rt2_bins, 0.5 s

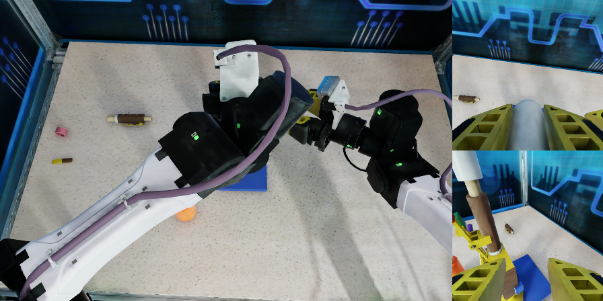R 397 -85 252, 50 85 -17, 86 -51 0, 39. L 378 28 350, 89 8 -46, 12 -99 6, 28. Camera 34 34 826, 43 1 -90, 4 -100 1

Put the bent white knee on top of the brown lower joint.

0 128 128 128 128 128 128 149 127 127 128 129 127 105 255
